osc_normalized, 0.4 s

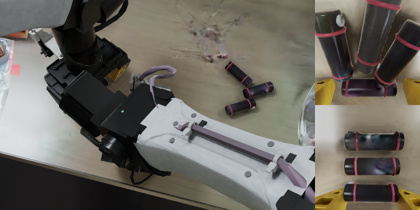R 216 43 21, 25 -2 -97, 1 -100 2, 50. L 306 148 15, -8 -11 -99, 84 -54 -1, 74. Camera 2 0 703, 40 5 -92, 21 -98 4

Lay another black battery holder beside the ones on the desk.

[-0.004, -0.004, 0.001, 0.000, 0.000, 0.000, 0.15, 0.000, 0.000, 0.000, 0.000, 0.000, 0.000, -0.56]
